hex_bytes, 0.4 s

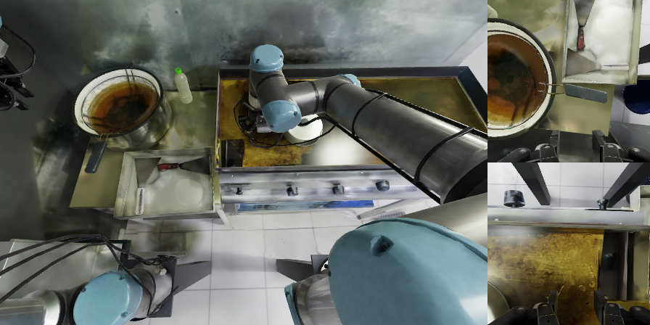R 51 640 398, -1 100 -1, -100 -1 -6, 44. L -605 452 388, -2 100 0, 16 1 -99, 40. Camera 922, 0 91 40, 100 0 0

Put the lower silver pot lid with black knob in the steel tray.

5E13098078007EF8317FF8008008008008008008BE
